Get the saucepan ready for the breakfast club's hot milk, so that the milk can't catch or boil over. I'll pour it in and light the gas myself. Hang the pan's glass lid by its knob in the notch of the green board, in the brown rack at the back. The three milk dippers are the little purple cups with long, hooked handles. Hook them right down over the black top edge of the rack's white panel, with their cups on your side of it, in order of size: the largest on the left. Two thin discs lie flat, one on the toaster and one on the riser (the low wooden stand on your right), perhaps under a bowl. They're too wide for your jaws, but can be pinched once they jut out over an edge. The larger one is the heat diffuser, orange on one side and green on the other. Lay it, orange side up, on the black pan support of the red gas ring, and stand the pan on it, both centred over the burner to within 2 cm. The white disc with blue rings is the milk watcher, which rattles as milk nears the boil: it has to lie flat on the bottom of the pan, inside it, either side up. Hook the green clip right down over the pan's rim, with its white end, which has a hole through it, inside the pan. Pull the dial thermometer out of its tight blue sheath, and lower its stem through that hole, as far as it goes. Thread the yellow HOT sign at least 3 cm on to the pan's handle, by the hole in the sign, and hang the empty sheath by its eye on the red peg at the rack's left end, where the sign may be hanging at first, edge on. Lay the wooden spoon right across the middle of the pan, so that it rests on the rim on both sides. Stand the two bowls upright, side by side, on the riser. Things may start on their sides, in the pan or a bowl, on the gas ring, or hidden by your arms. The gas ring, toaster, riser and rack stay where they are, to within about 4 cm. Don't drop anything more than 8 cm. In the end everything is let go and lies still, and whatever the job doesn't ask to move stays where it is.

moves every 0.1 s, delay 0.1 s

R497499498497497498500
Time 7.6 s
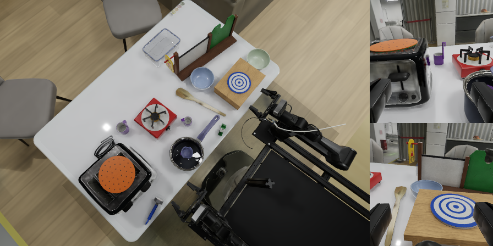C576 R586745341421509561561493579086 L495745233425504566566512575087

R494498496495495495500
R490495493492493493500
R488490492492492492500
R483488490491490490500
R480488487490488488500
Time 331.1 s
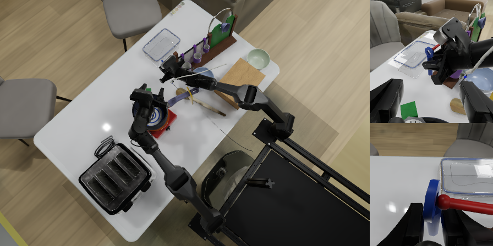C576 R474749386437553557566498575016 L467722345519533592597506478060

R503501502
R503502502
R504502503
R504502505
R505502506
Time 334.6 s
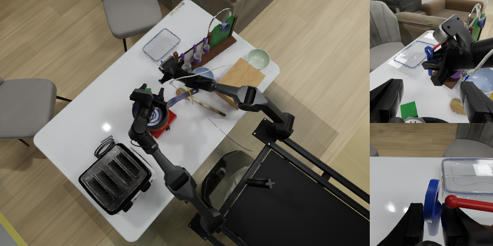C576 R474747385438553558568498574016 L467722345519533592597506478060

R501499500
R499500498
R497501497
R496500497
R496501496500498501490
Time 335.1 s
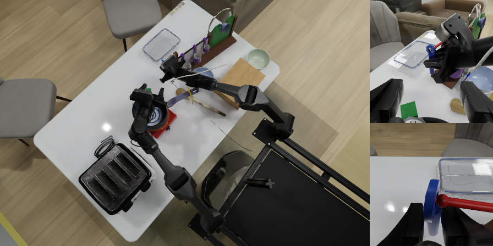C576 R475747386439554558568498573016 L467722345519533592597506478060

R496501497
R496501497
R496500497
R496500496
R496500496
R496500496
R496501496
R497501496
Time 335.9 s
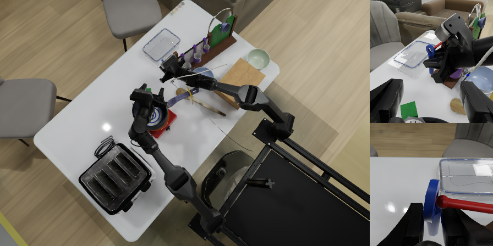C576 R474747386438553558568498574016 L467722345519533592597506478060

R498501497
R498502497
R498502498
R499502498
hold
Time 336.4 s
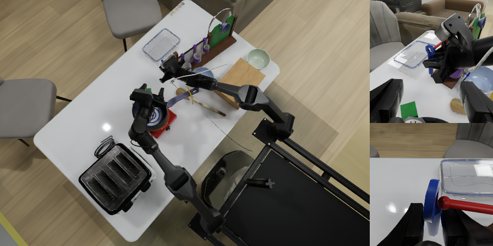C576 R474747386438553557567499574016 L467722345519533592597506478060

R499502502
R498503504
R498503503
R498501502
hold
R500498502
R501499501
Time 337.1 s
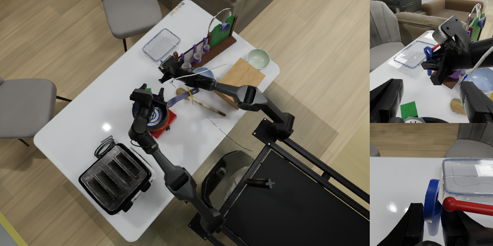C576 R473748386437553557567499575016 L467722345519533592597506478060

R501499502
R501500502
hold
R502501501
hold
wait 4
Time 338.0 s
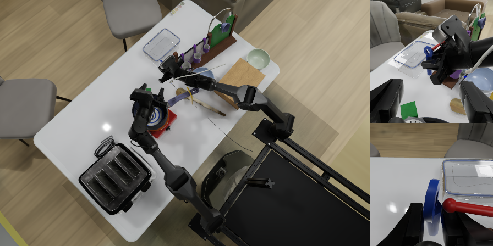C576 R473748386437553557567499575016 L467722345519533592597506478060

hold
R501498501
R500497501
R500497501
R500497501
R500497501
R500497501
R500497501
R501496502
R501496503
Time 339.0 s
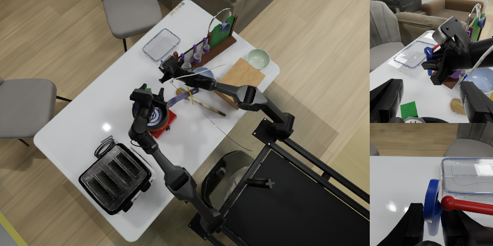C576 R473748386438553557567499574016 L467722345519533592597506478060

R501496502
R501497502
R502500501
R503501502
R504501502
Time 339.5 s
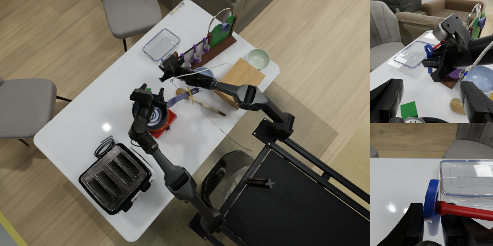C576 R474747387438553557567498574016 L467722345519533592597506478060

R504501504
R504501505
R503500505
R504500506
R503500506
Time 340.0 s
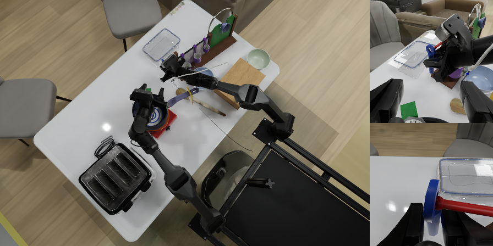C576 R475748387438554557567498575016 L467722345519533592597506478060

R503500506
R502500505
R502499505
R501500505
R501500505
R501499505
R501499505
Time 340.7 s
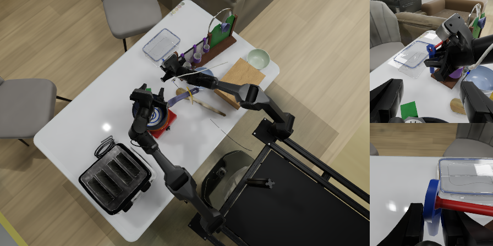C576 R475748387437554557567499575016 L467722345519533592597506478060

R501499505
R501500504
R501500504
R502500504
R504500503500500499490
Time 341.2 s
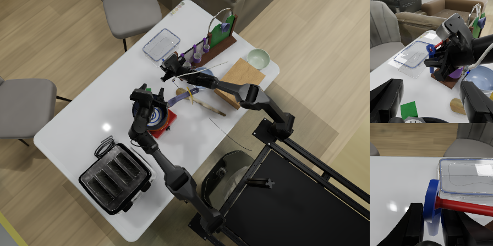C576 R475748387437553556566499575016 L467722345519533592597506478060

R505500504
R506500505
R505500505
R505500505
R507501506
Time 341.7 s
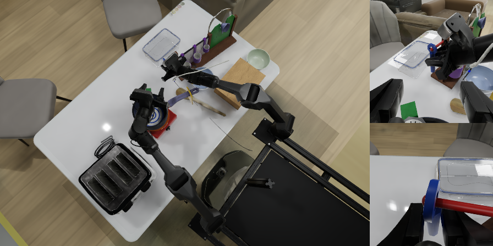C576 R476748388437554556566498575016 L467722345519533592597506478060

R509501507
R506501504
R503501499
R503500499
R503500498
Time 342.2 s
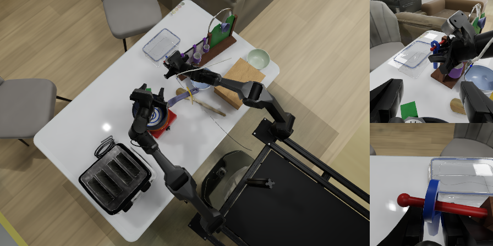C576 R480748392438554557567498575016 L467722345519533592597506478060

R501500497
R500501497
R500501498
R500501498
R500501498
R500501498
R500501498
R500501498
R500501498
R500501498
R500501498
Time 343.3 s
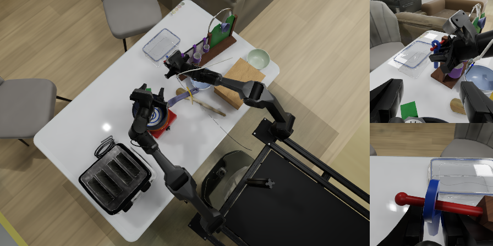C576 R480747391437553557566499575016 L467722345519533592597506478060

hold
hold
hold
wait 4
R499500499500500500518 L501498488496498500500
R499500499500500500518 L502495475491497499500
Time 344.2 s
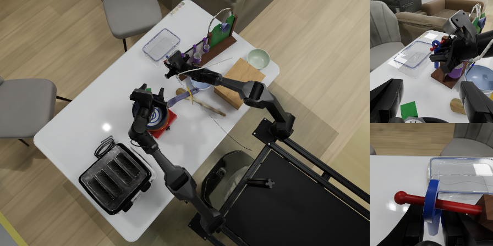C576 R480748391438554557566498575017 L467722344520534592597505478060

R506502495500500500515 L502495463488494499500
R515504495500501499500 L499496456486492499500
R517506493 L499501457486491498500
R517507491500501499500 L498508457485490497500
R517509489 L498514457485489496500
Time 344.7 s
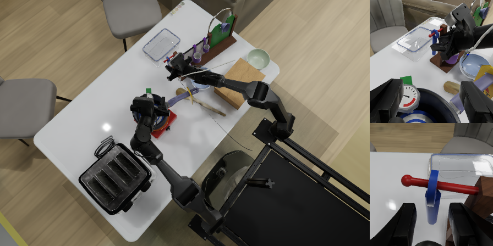C576 R484748388438554557567498575032 L469717330512546588599502485060

R517510488500501498500 L498516458485489495500
R514503489499501500500 L497518457486488495500
R510495489499500502500 L496520456486487495500
R505490487499498504500 L496522457487487495500
R503487485498497505500 L495523457488486496500
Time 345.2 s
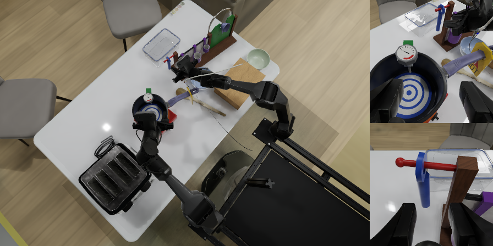C576 R490745385439553558569500573032 L471718312503559581600495500060

R503486483497497506500 L494524457488485496500
R503486482496497506500 L492525457488484496500
R503485477494496507500 L491525457489483497500
R503485472493494508500 L491526456490483498500
R503484468492493508500 L491527456490483498500
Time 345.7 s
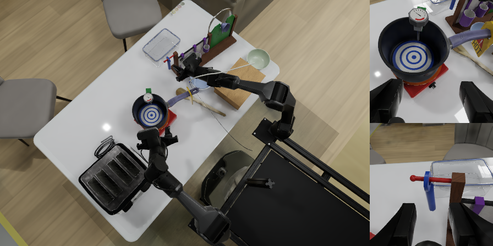C576 R494735381432548555567509574032 L473721294491568573598491520060

R500493475495494505500 L489524470492488499500
R500496470496492503500 L489524471492488499500
R501498464496489502500 L489526467492486500500
R503497456496487503500 L489528459492483500500
R500499466497489503500 L487525470492487500500
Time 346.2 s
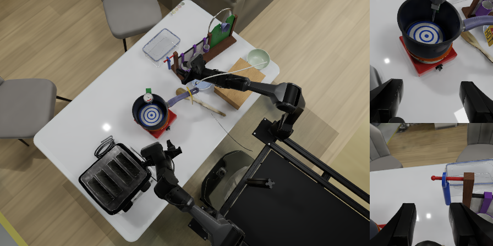C576 R498725369423545546559520579032 L476723277478571567592492538060

R499501463498489503500 L486524470493487501500
R500504459499487502500 L487525467493486501500
R503505454499486502500 L488527460492484502500
R499506463499488502500 L486525470492488501500
R500508463500489502500 L486524470493488502500
